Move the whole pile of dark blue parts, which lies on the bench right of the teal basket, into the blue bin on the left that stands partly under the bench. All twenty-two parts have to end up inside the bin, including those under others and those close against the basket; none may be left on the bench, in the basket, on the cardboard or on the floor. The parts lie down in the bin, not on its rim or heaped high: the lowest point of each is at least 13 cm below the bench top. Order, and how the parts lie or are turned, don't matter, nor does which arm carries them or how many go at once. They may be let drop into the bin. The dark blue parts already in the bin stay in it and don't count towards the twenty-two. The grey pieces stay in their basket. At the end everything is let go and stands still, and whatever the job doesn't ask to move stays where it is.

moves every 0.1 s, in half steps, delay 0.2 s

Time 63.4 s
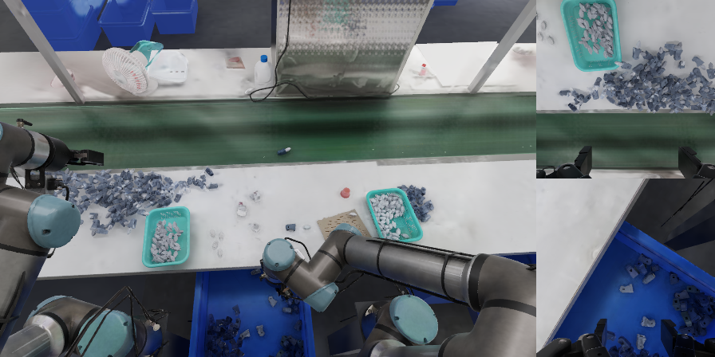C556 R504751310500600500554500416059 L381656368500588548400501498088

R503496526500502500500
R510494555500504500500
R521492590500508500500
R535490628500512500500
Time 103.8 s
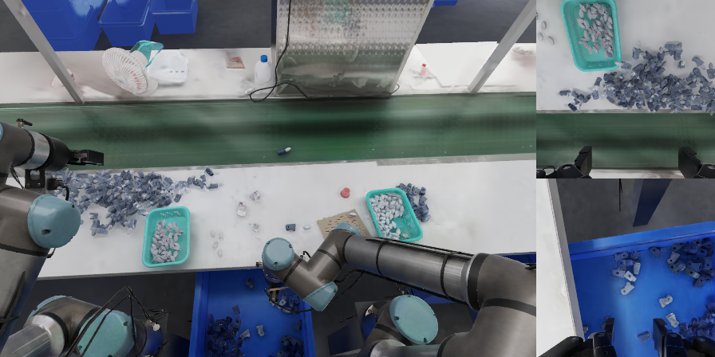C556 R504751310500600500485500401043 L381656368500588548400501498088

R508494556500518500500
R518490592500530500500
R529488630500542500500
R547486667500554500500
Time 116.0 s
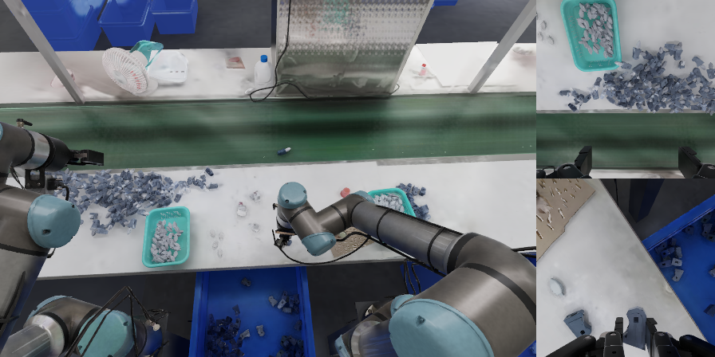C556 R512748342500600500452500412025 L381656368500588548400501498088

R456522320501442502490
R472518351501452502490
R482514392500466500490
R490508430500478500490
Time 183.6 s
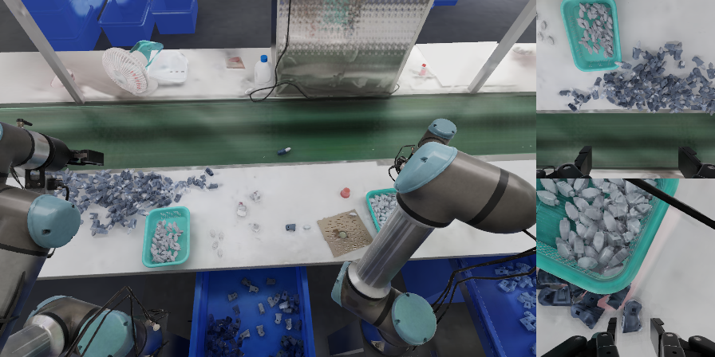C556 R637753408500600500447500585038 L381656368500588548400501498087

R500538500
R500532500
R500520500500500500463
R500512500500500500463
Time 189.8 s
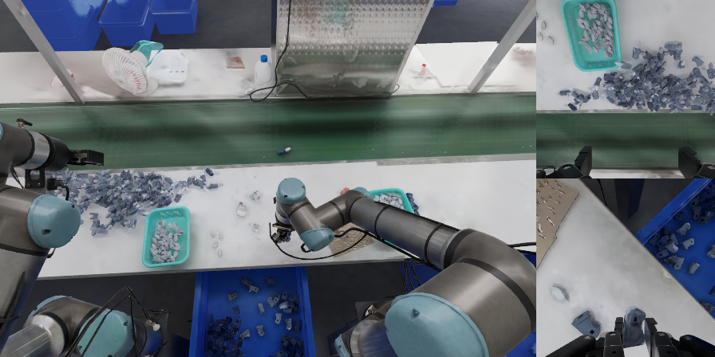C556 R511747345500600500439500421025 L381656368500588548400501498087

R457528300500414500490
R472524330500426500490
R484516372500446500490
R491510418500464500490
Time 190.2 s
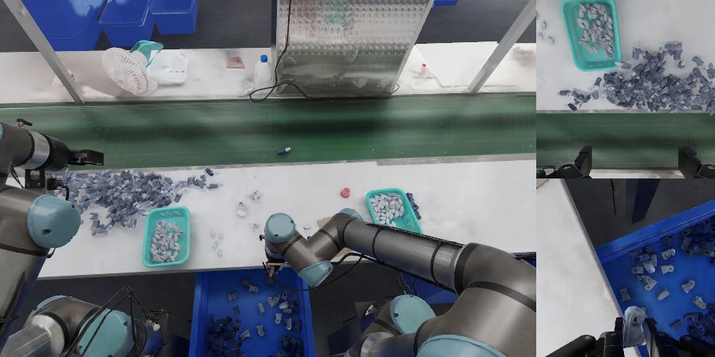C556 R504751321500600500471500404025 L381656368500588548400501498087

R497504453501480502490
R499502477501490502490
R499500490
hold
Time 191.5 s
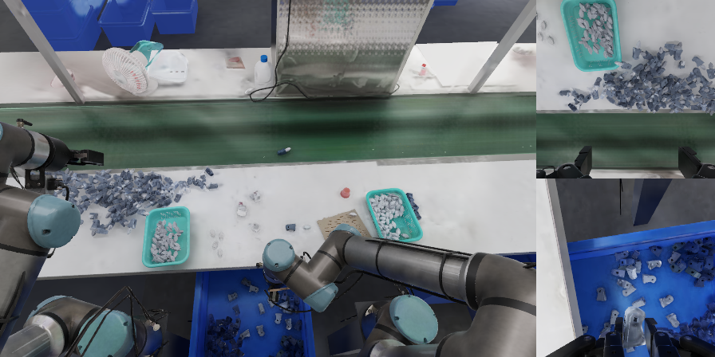C556 R504751310500600500486500401035 L381656368500588548400501498087

R498496501500500500507
hold
hold
hold
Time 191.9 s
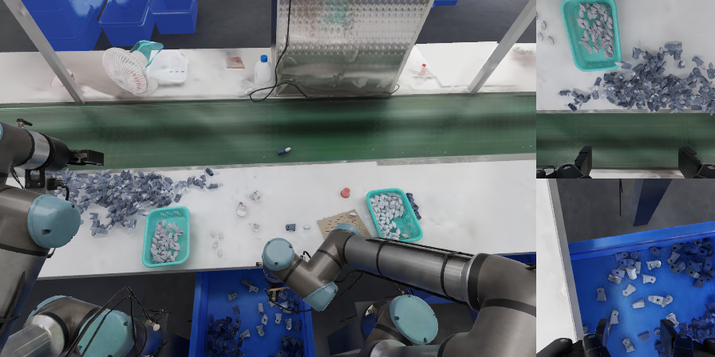C556 R504751310500600500486500401057 L381656368500588548400501498087

R501500507500502500500
R503498526500510500500
R508494556500524500500
R517492595500540500500
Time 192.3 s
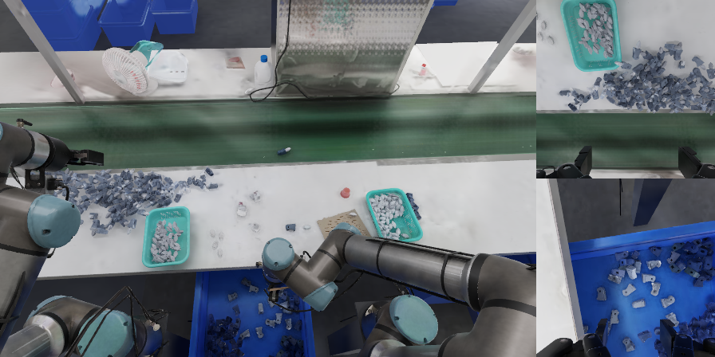C556 R503751311500600500485500401057 L381656368500588548400501498087

R530488635500558500500
R548484672500574500500
R572480706500590500500
R601478731499604498500
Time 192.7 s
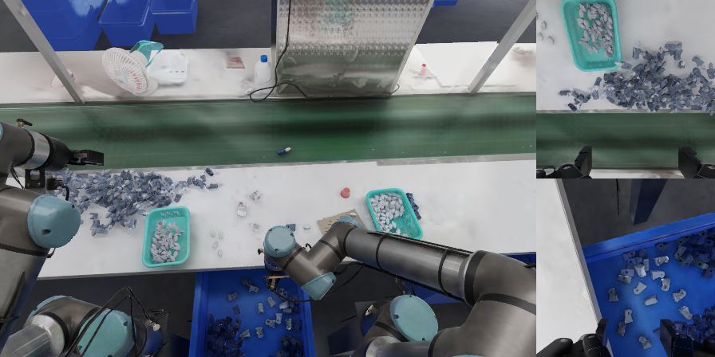C556 R505749323500600500468500405057 L381656368500588548400501498087

R588482685499584498500
R617480697499592498500
R648480707500600500500
R626484665500582500500
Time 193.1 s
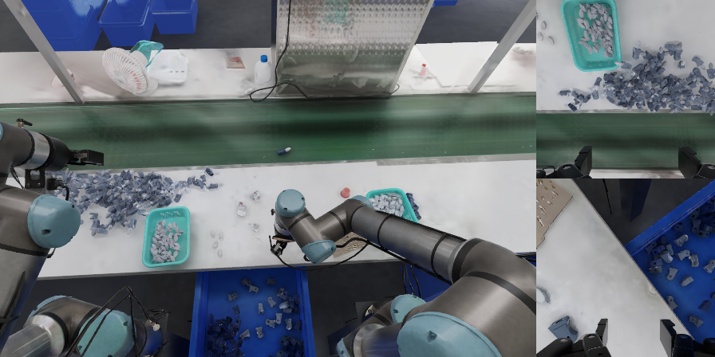C556 R515746348500600500435500424057 L381656368500588548400501498087

R666482682500594500500
R704478686500604500500
R672484648500586500500
R715480653500598500500
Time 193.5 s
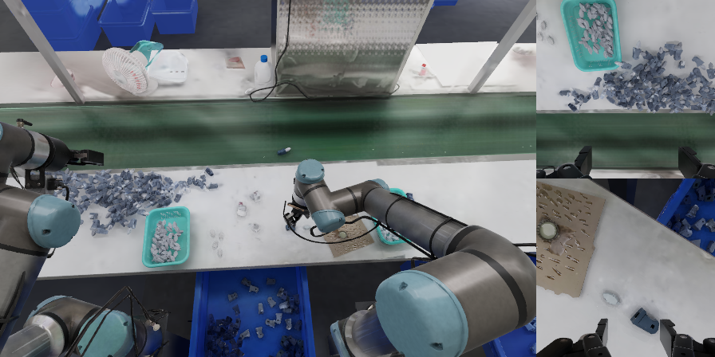C556 R533744370500600500411500454057 L381656368500588548400501498087

R753480648500606500500
R709484614498586501500
R748482608498596501500
R776482592498604501500
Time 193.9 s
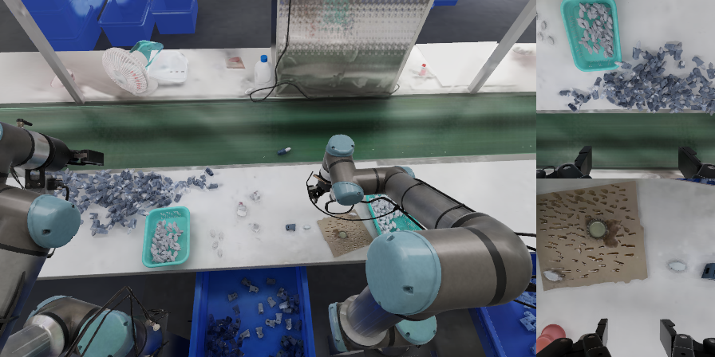C556 R558741389500600500400500493057 L381656368500588548400501498087

R724486567500584500500
R754484556500590500500
R769484537500594500500
R715488523500574500500
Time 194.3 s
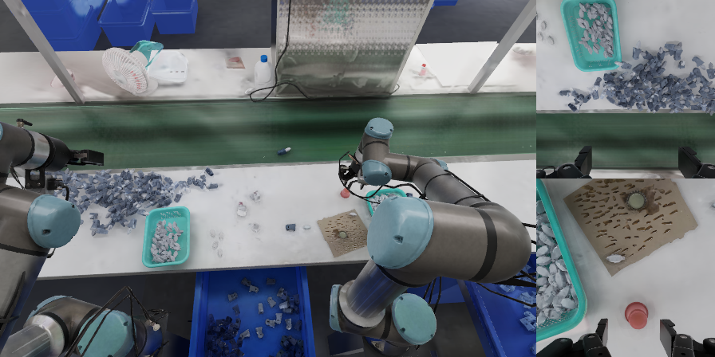C556 R587739399500600500405500531057 L381656368500588548400501498087

R732488508498578501500
R732488493498578501500
R734488480498578501500
R721490471500574500500
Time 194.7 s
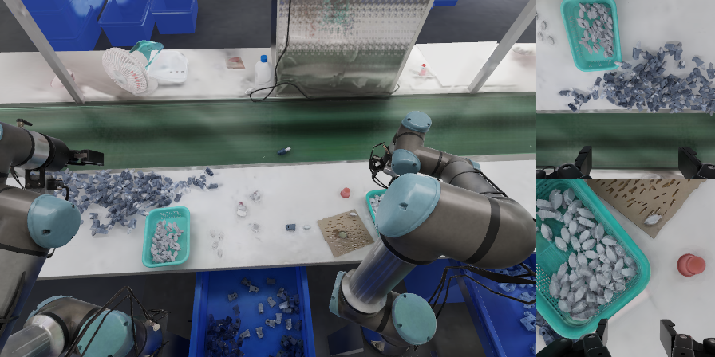C556 R615737402500600500420500560057 L381656368500588548400501498087

R689492466500562500500
R642494470500546500500
R593498477500530500500
R554500486498518501500
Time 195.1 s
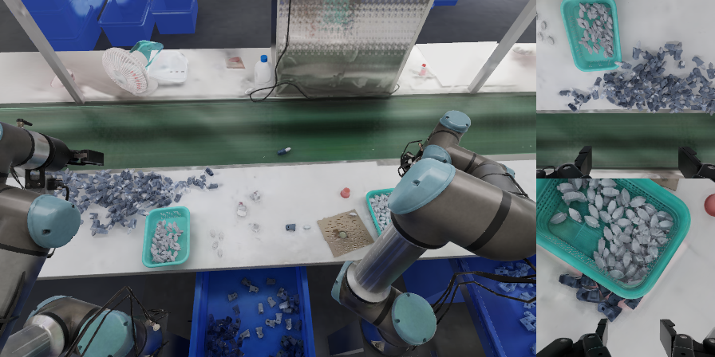C556 R640735399500600500441500581057 L381656368500588548400501498087

R528502492498510501500
R515504496
R507504496
R504504499
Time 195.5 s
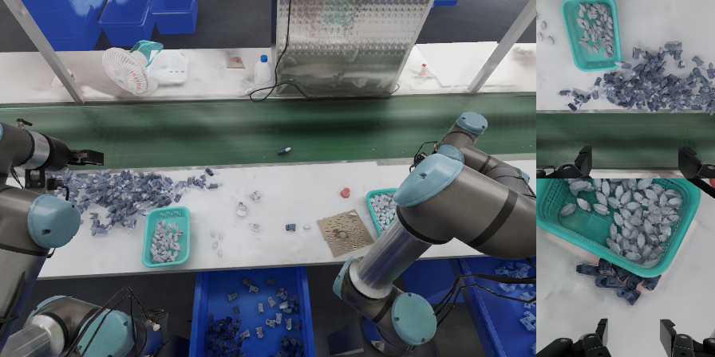C556 R647735398500600500447500585057 L381656368500588548400501498087

R502504499
R502502499
hold
hold
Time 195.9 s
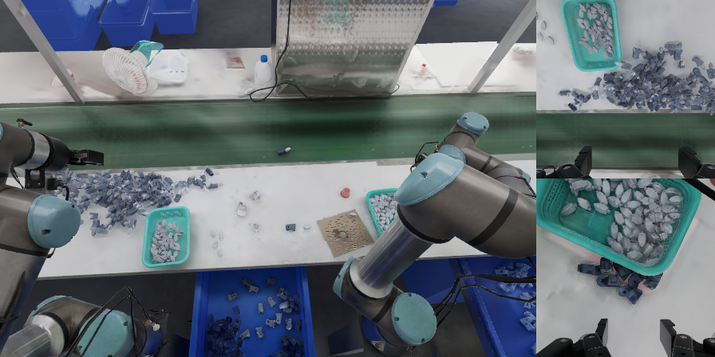C556 R647735397499600500448500585057 L381656368500588548400501498087

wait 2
R493508498
R488518495
R485526492
R481534490
R482538491
R484542493
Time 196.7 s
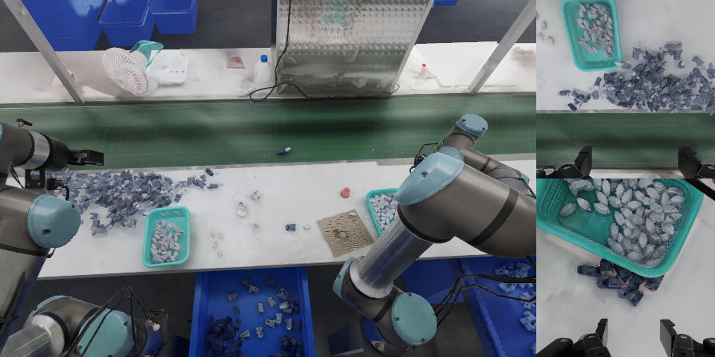C556 R646737397500600500448500585057 L381656368500588548400501498087

R488544495
R492544496
R493546498
R496546498
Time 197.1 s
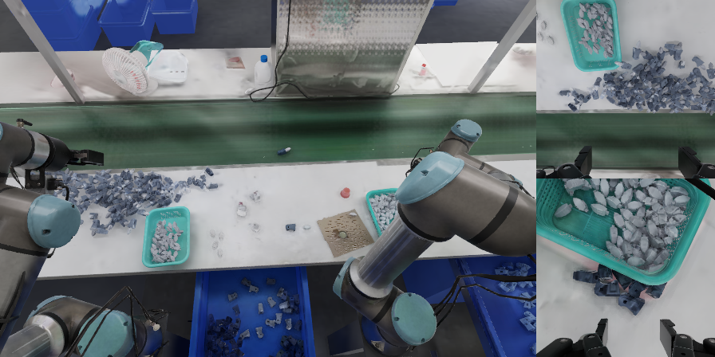C556 R645742396500600500448500585057 L381656368500588548400501498087

R497546500
R497546500
R497546500
R497546500
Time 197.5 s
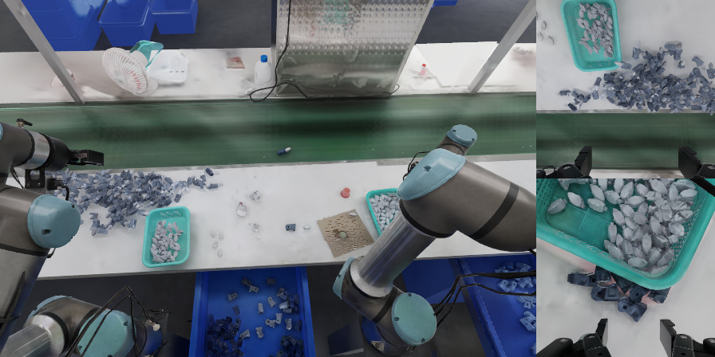C556 R644748396500600500448500585057 L381656368500588548400501498087

R497546500
R497546500
R497546500
R497546500
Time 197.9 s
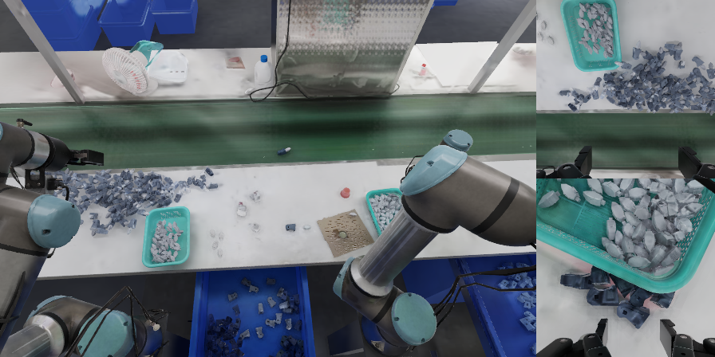C556 R644753396500600500448500585057 L381656368500588548400501498087

R497540500
R497532500
R497522500500500500460
R497514500500500500460
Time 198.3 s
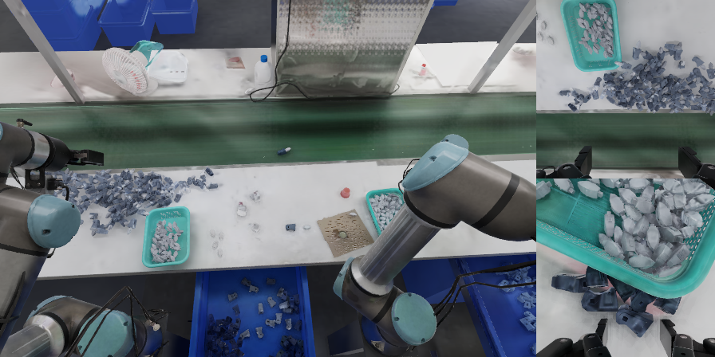C556 R644758396500600500448500585057 L381656368500588548400501498087

R497508500500500500460
R497504500
R497504500500500500460
R497502500500500500461
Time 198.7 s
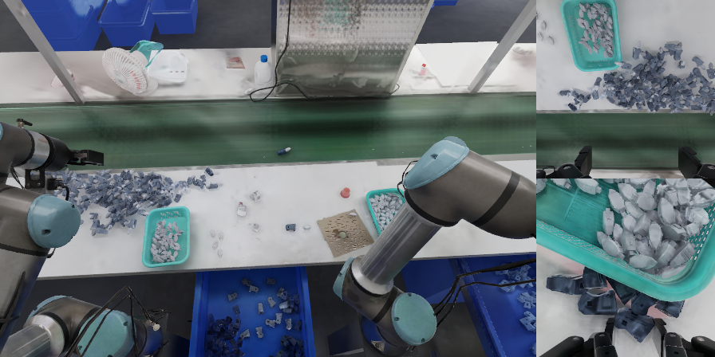C556 R644759396500600500448500585040 L381656368500588548400501498087

R497502500500500500461
R497502500500500500461
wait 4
R497456500
R497408500
R497362500
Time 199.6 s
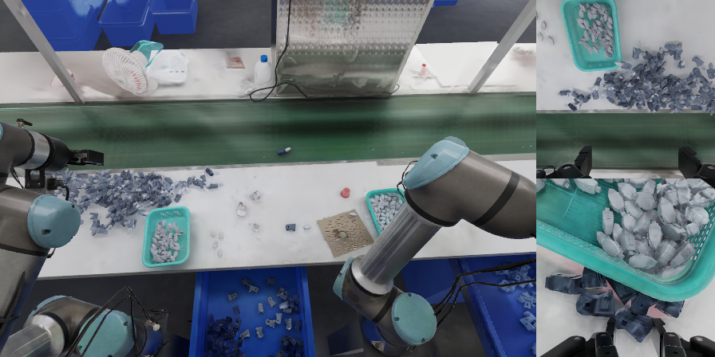C556 R644759396500600500448500585040 L381656368500588548400501498087

R500328503
R500358503
R520372514
R540386526
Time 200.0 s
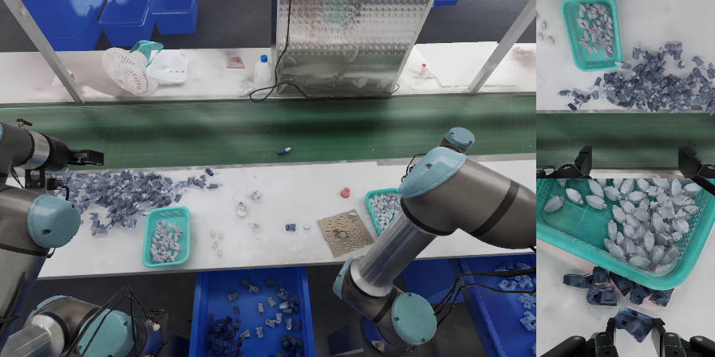C556 R644744396499600500448500585040 L381656368500588548400501498087

R539416525
R534440519
R520464512
R511480507
